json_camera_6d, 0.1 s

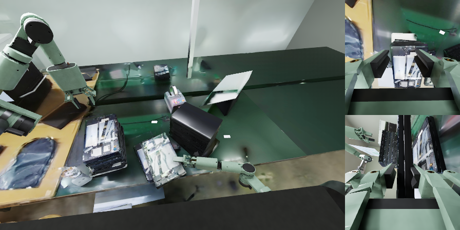R 21 230 706, -97 -4 24, 18 55 82, 27. L -416 -53 666, 0 66 75, 94 -26 23, 51. Base. Head -6 48. Camera 810, 0 -67 -75
{"right": {"position": [0.021, 0.230, 0.706], "rotation": [0.166, -0.833, 0.528, 0.176, 0.552, 0.815], "gripper": 0.027}, "left": {"position": [-0.416, -0.053, 0.666], "rotation": [-0.345, -0.702, 0.624, 0.939, -0.258, 0.228], "gripper": 0.051}, "base": [0.000, 0.000, 0.000], "head": [-0.104, 0.835]}

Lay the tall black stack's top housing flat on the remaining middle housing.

{"right": {"position": [0.003, 0.245, 0.731], "rotation": [0.196, -0.810, 0.552, 0.197, 0.584, 0.787], "gripper": 0.015}, "left": {"position": [-0.416, -0.053, 0.666], "rotation": [-0.345, -0.701, 0.624, 0.939, -0.259, 0.228], "gripper": 0.051}, "base": [0.000, 0.000, 0.000], "head": [-0.105, 0.834]}
